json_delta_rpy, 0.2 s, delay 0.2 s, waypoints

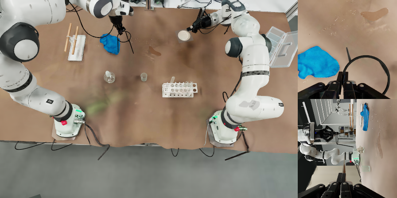R 618 -277 162, -47 88 0, 0 0 -100, 3. L 501 191 238, 4 -4 -100, -75 -66 0, 6. Camera -227 -6 1080, 32 0 -95, 4 -100 2

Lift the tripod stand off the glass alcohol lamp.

{"right": {"position": {"x": 0.1, "y": 0.0, "z": 0.3}, "rotation": {"roll": 0.0, "pitch": 0.0, "yaw": -0.1}, "grip": 0.00}, "left": {"position": {"x": 39.1, "y": -24.8, "z": -35.8}, "rotation": {"roll": 0.1, "pitch": 0.6, "yaw": 0.2}, "grip": 0.00}}
